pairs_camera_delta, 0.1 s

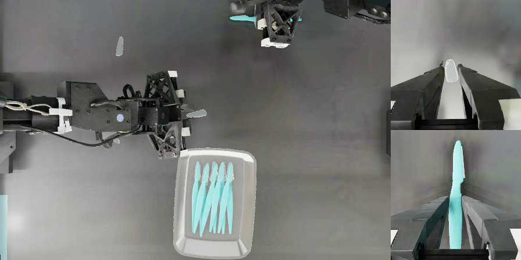R 127 -227 846, -30 4 95, 2 -100 5, 9. L -11 -30 824, 42 -4 91, -14 -99 2, 12. Camera 870, -2 -1 -100

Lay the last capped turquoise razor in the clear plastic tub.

R: position x=-8 y=-6 z=-12 rotation rx=+1.4 ry=-1.8 rz=+0.1 grip=-9 | L: position x=+0 y=+0 z=+0 grip=-12
